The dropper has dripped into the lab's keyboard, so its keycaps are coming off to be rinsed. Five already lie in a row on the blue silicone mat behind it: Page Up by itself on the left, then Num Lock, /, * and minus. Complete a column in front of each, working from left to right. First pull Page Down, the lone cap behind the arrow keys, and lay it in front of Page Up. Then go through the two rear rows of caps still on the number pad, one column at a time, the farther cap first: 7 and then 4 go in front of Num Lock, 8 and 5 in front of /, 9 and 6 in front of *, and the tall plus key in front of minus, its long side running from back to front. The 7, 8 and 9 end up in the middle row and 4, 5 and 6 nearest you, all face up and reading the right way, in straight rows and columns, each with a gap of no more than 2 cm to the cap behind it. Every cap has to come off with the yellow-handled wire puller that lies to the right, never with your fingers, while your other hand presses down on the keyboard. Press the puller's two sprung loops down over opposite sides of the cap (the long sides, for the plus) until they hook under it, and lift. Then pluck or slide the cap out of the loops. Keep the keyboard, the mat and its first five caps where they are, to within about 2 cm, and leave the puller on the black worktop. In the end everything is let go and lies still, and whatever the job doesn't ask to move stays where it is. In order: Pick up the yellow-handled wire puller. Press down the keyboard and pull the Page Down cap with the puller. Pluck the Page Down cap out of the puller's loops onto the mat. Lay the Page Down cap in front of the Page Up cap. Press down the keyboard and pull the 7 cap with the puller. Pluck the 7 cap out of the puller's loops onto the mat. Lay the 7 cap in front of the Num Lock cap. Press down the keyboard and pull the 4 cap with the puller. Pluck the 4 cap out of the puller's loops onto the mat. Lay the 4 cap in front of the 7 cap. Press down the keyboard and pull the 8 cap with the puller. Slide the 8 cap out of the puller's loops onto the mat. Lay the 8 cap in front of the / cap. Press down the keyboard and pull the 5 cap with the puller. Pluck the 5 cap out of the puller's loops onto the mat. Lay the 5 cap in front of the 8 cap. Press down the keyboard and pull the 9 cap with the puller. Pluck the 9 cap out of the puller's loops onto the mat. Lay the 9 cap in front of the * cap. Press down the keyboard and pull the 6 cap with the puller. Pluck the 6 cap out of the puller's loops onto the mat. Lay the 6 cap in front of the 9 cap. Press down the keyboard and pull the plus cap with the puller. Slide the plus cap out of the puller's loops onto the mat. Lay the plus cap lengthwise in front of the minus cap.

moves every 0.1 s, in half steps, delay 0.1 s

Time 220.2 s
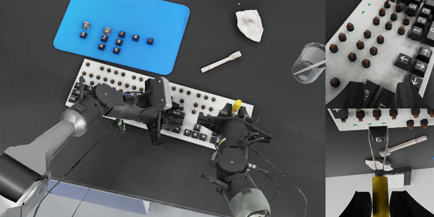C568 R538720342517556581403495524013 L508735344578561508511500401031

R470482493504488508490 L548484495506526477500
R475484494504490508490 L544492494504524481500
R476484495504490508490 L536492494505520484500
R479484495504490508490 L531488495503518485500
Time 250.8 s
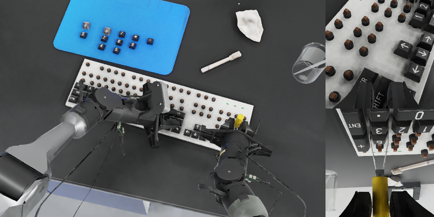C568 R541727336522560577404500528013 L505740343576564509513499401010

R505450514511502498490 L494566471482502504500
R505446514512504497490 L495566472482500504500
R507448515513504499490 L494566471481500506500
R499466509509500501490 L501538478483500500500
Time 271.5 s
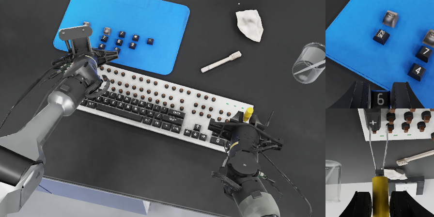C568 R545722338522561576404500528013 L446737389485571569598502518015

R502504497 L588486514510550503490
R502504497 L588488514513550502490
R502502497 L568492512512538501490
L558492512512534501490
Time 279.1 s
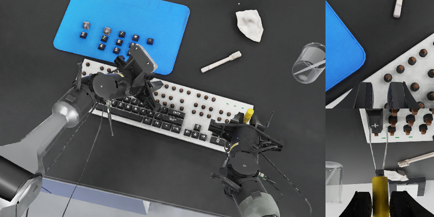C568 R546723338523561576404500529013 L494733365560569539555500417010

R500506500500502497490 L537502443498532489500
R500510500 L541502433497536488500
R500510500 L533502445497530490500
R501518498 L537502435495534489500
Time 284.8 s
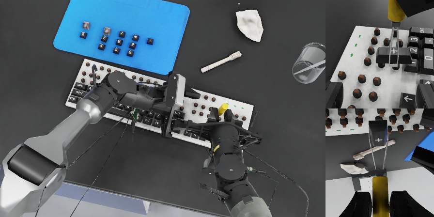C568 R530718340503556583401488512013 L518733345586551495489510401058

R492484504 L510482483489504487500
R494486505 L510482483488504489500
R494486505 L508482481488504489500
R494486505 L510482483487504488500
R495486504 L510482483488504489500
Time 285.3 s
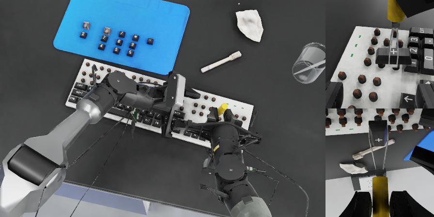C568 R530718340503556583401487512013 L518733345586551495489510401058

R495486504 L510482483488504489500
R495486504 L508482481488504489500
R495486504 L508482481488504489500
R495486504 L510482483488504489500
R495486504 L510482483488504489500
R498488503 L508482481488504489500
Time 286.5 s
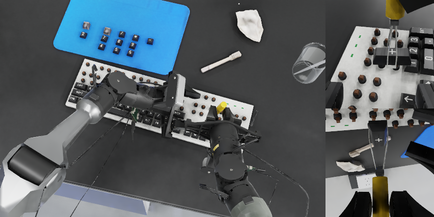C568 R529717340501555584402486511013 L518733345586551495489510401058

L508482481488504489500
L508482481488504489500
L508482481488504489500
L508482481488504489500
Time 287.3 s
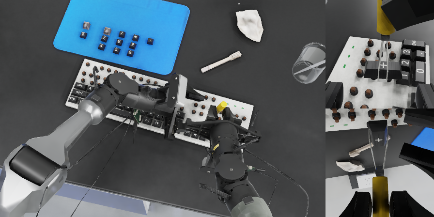C568 R529717340501555584402485511013 L521731342588546491487505401058

L540494482491504491500
L535490489495502494500
L523490492495500494500
L514492495496500495500
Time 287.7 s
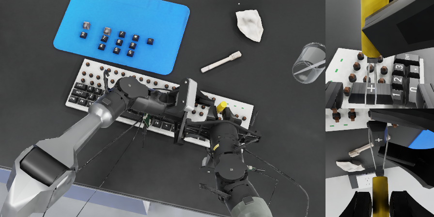C568 R529717340501555584402485511013 L527732339589543488485503401058

L507492500496500495460
L506492499496500495460
L504492498495500496460
L504492495495500496465
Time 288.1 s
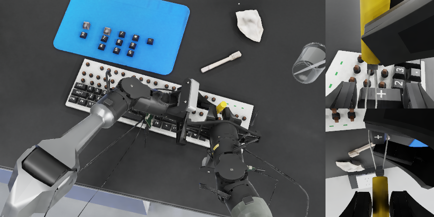C568 R528717340501555584402485511013 L528732340590543488486504401036

L504492495495500496465
L504492495495500496465
R502478497 L504494495
R505454494504500501490 L504496495
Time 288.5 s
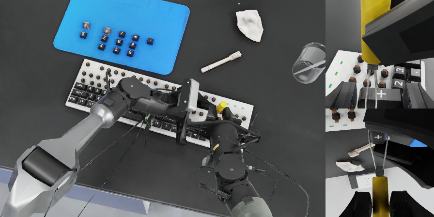C568 R529716340501555584402485511013 L528732340590543488486503401036

R504430491507498500490 L502498497
R503410492512498501490 L502502501
R503398492514496501490 L496512505
R502390494516496502490 L494522505
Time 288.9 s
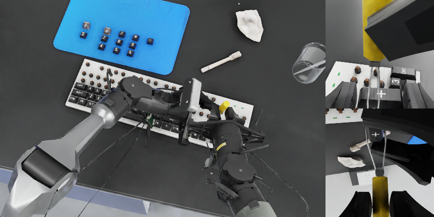C568 R530709339501554584402485511013 L530729338591541487484504401036

R498434496509496501490 L471510506
R494480498 L451492506
R493504500 L429486516496496499490
R492506501 L415478525497492498490
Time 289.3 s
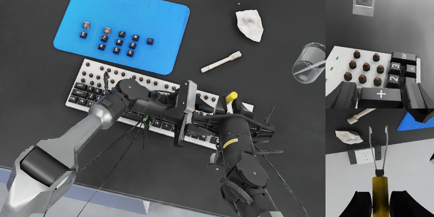C568 R531697338501549587402485510013 L525733339589543488486501401036

R490504503 L417478526497490498490
R489504505 L418484525496488502490
R489504505 L418488527493486503490
R490504503 L418492527493484503490
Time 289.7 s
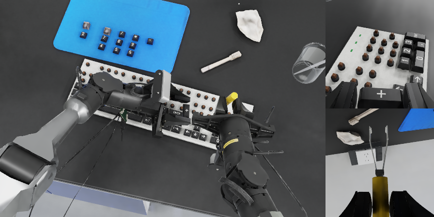C568 R531697338502549587402485510013 L511730345589544495494500400036

R490504503 L440496521494488501490
R490504503 L439498523495488504490
R489504505 L432500525495486504490
R489504505 L422500530494484505490
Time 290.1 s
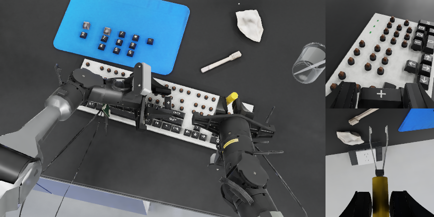C568 R531697338502549587402485510013 L501730350588547501502498400036

R489504505 L438500524493486503490
R495514506498500499490 L435502525492484504490
R501524508495504496490 L431502527492484504490
R507532510492508494490 L423504528492482504490
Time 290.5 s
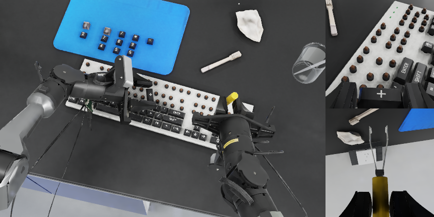C568 R532697338502549587402486511013 L490730355586550509511497401036

R503532510492506494490 L439504523493486503490
R506542509490508493490 L435504525492484504490
R509550511487512491490 L430504528492484504490
R513560512484514488490 L422504530491482506490
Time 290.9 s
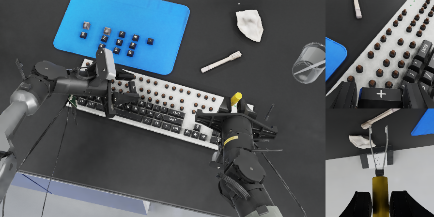C568 R535701339510553584402489518013 L479730360584553516521496402036

R510550510485512489490 L439504523492486504490
R508544506487508491490 L435502525493484503490
R506538505489508492490 L432500530493484503490
R505540504489508492490 L423500535495482504490
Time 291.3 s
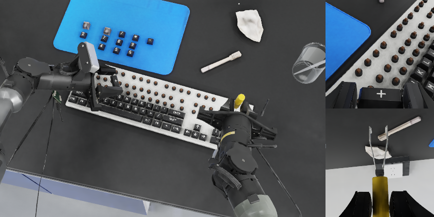C568 R538707340519558579404495526013 L468730365580556521529494405036

R503534502490506493490 L437500529495484504490
R499526502499518514490 L435500529495484504490
R494518501507530537490 L429500533495482504490
R493514500515542555490 L423500538495482504490
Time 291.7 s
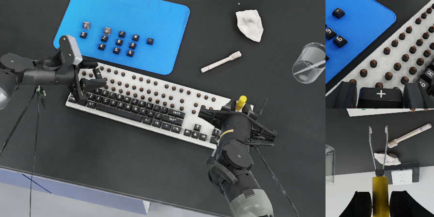C568 R539710340523560576406494534013 L456730370576559528538494408036

R492512501512532545490 L439502530495484504490
R494512501514536549490 L436516528495486504490
R494512501515542558490 L433528528494488501490
R494512501518546564490 L432534530494490501490
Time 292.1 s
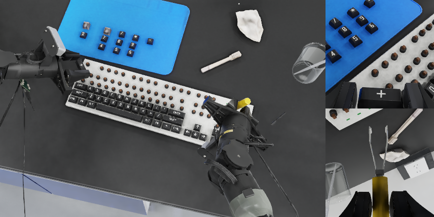C568 R539710340523560576422465552013 L446729375572561534546495411036

R494512501520550568490 L426538531494490501490
R494512501520554571490 L423540531496492499490
R494512501518550567490 L431538527496492499490
R494512501522556575490 L443542521497494498490
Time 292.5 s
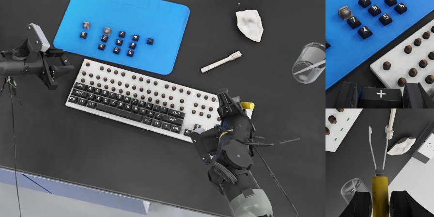C568 R539710340524560576459435564013 L434735381569562537551494414036

R494512501526564588490 L452544515
R493512500527572599490 L471544509
R493514500528574602490 L486544502
R493514500529574603490 L498538499
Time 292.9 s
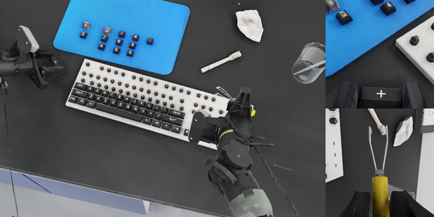C568 R539710341524560576519420557013 L426742383568563538553493416036

R493514500529576603490 L501534498
R506522502518558577490 L501532498
R519528501506540549490 L501532498
R538540503498532533490 L500524497
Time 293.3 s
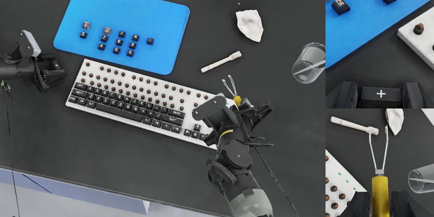C568 R540710341524561576574438527013 L426746383568563538552494415036

R552546503497534532490 L500516497
R559548503495538534490 L501514496495498496523
R559548503497538535490 L501514496495498496523
R556546501497538535490 L500496497495498496519
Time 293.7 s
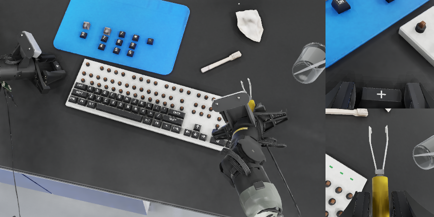C568 R549716340528567569587452511013 L426746383568563538552495415047

R554546500500538534490 L500478497
R552544500500538534490 L498468496495490496500
R552542500501538536490 L498458496497484498500
R552540500503538534490 L497466498498472499500
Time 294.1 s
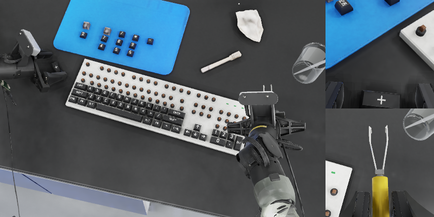C568 R559722339531573562594468491013 L426744383567563539555493417058

R550540499503538534490 L497482498497462500500
R548540498505538534490 L497496498497456500500
R548538498505540534490 L497502498496454499500
R543538499507538532490 L496504499497454500500
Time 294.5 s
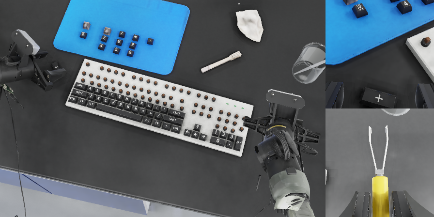C568 R569728338532578554594484469013 L425741383557565550570494428058

R539540501506534529490 L493504500497452500500
R522546504506522522490 L493506500495454504500
R507554507505510514490 L490508500493454507500
R496552509507502507490 L486504502487456511500
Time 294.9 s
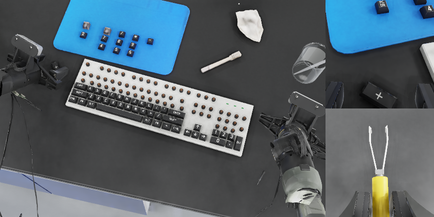C568 R576733336532581549587495451013 L425741382542567562585495448058

R491552509505498504490 L481504506482456514500
R493536507 L481500506480458518500
R491520506 L482494512482460519500
R491512506 L484486515491458516479
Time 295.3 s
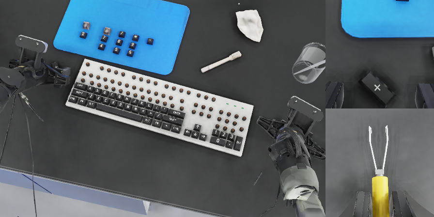C568 R577739337532581549586497449013 L424743381525577559595493469058

R491510506 L485484517501458513479
R491510506 L489488515507458510489
R491510506 L493484517511460508500
R491510506 L495482516520462510500
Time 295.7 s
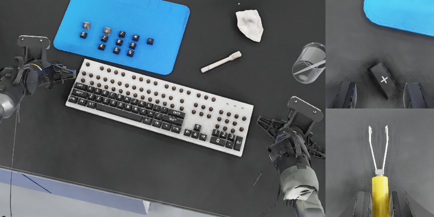C568 R577739337531581549586497450013 L423744380506583556600497494037

R493508503 L497482515527466510500
R494506501 L496484512535468513500
R496504499 L497486510538472515500
L503484512538472515500
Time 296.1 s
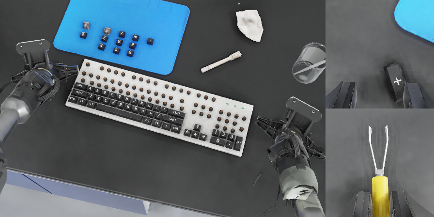C568 R576740337530581551587498451013 L420743379485577562598502521037

L506482509533474516500
L504486508521470515500
L499496504511468515500
L498498506505468516500
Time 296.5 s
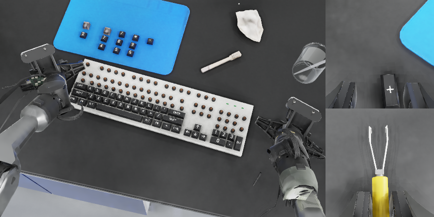C568 R576740337530581551587498451013 L422740379469566568591500541037

L497492508504470515500
L494492508504482515500
L490494507504494515500
L489494509504502515500
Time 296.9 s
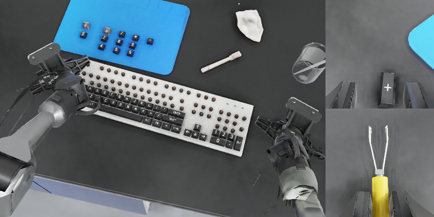C568 R576741337530581551587499451013 L424740379457566562583501556037

L489494512504504515500
L489494512503506517500
L491492513503506517500
L491492513503506517500
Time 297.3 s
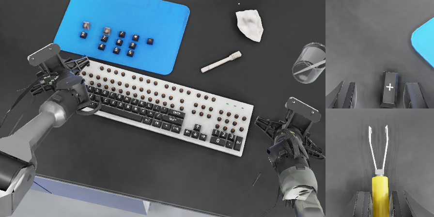C568 R576741337530581551587499451013 L423741379457566562582500557037

L491492513503508517500
L492492511503508517500
L492492511501508516500
L492492511501508516500
L492492511503508517500
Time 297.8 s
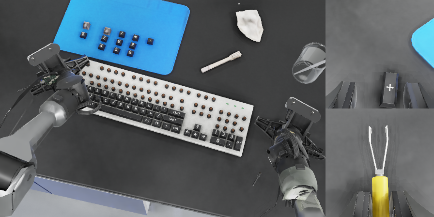C568 R576741337530581551587499451013 L423741379456566561581500558037

L491490513503508517500
L491490513503508517500
L491490513503508517500
L491490513503508517500
L491490513503508517500
L491490513503508517500
L491490513503508517500
L491490513503508517500
L491490513503508517500
L495490511502508514500
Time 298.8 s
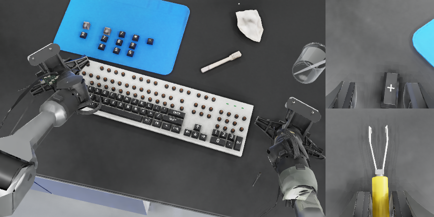C568 R576741337530581551587499451013 L423741379456565562582501558037

L496492509503506510500
L498494506503504507500
L498494506503504507500
L498494506503504507500
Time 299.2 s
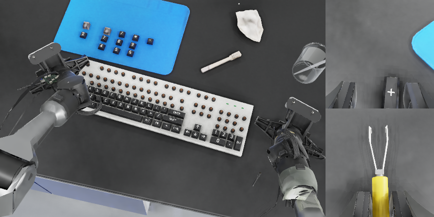C568 R576741337530581551587499451013 L423740380455564562583503556037

L498494506503504507500
L499500512502510504500
L500506520502514504500
L501516526503518502500
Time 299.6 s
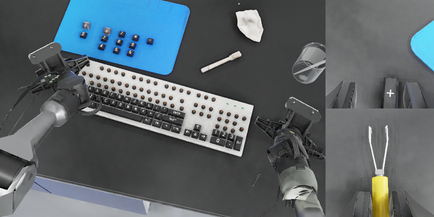C568 R576741337530581551587499451013 L423740380456563563583503555037

L498524526503518502500
L495528516503514502500
L494530508500508503500
L492530501
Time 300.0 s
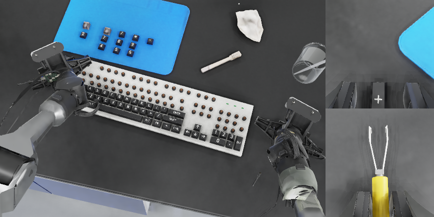C568 R576741337530581551587499451013 L424744383461563567587502549037

L494530501
L493528500
L493526500
L492526497
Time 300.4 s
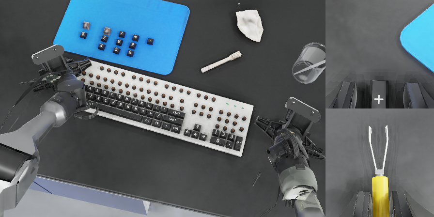C568 R576741337530581551587499451013 L423747384461562568587501548037

L494524495
L493524493495502504463
L493524493495502504463
L491524491494500505479
